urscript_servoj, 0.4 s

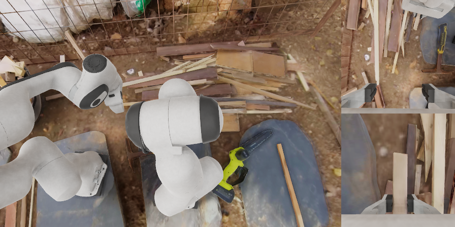R joints 40 20 -34 -166 -23 188 -23, 327 -213 73, 9 -13 -99, 98 17 7, 22. L joints -40 -24 16 -159 9 135 83, 332 91 278, 0 1 -100, -94 -35 0, 77. Camera 80 -170 1098, 22 3 -97, 12 -99 0
servoj([0.6948, 0.3556, -0.5848, -2.9016, -0.3956, 3.2842, -0.4034]) # right
rq_move(184) # right
servoj([-0.6901, -0.4217, 0.2714, -2.7744, 0.1613, 2.3603, 1.4488]) # left
rq_move(3) # left

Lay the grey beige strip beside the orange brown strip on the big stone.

servoj([0.4544, 0.1828, -0.5998, -2.9460, -0.4724, 3.1689, -0.5401]) # right
rq_move(255) # right
rq_move(0) # left
